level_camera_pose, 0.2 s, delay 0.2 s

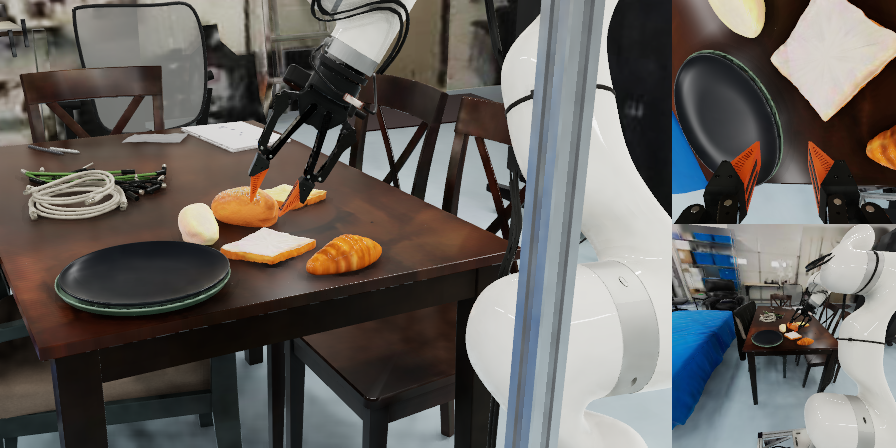R -103 388 1263, -50 86 -9, 86 51 7, 47. Camera 508, 0 32 95, 100 0 0
R474597566450586491586551507047

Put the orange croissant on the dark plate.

R482596565465594504593535486067
